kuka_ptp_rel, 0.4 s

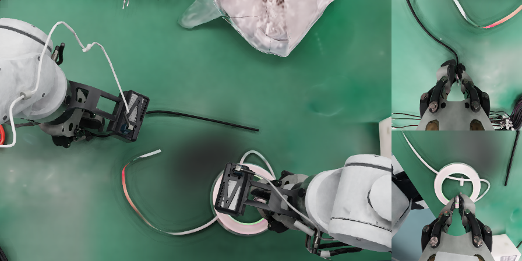R joints -35 -48 -3 -124 -44 14 69, 218 -40 34, 9 28 -96, 96 -29 0, 7. L joints 1 -38 33 -93 61 -41 -8, 336 237 13, -10 -31 -95, -96 29 0, 3. Camera 155 189 866, 21 -15 -97, -2 -99 15

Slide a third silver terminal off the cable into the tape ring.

R: PTP_REL {A1 -0.97, A2 -0.46, A3 -0.95, A4 0.96, A5 -1.22, A6 0.36, A7 -1.04}
R: GRIP(0.0)
L: GRIP(0.0)
